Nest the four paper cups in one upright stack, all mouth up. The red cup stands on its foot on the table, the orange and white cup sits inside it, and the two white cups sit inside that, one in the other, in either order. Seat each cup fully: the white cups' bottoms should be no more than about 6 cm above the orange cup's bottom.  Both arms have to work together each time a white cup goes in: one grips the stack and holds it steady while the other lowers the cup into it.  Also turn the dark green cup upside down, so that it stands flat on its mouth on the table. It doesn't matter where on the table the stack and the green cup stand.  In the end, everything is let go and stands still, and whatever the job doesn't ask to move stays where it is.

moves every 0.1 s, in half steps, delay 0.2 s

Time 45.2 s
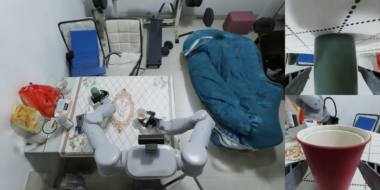C561 R491817372415523548549500587076e586736332 L392816426439537570424500435082e421737327

hold
L512496484
L526490469
L539470458
L542452455
L542442455
L542442455499504498500
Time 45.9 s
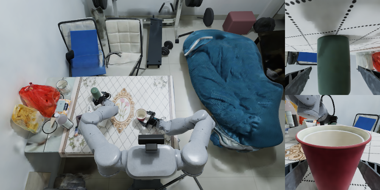C561 R491817372415523548549500587076e586736332 L398812420439537570425500434082e416732326

L524456446491508494500
L504470435485512492500
L489476427484512492500
L482482430485512492500
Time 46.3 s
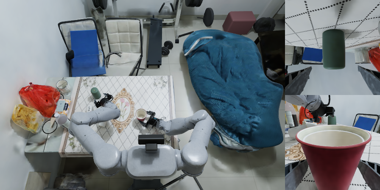C561 R491817372415523548549500587076e586736332 L405803409443542571422499438082e407722321

L476486432487512493500
L470490429487510493500
L479492452491504496500
L479496453491506496500
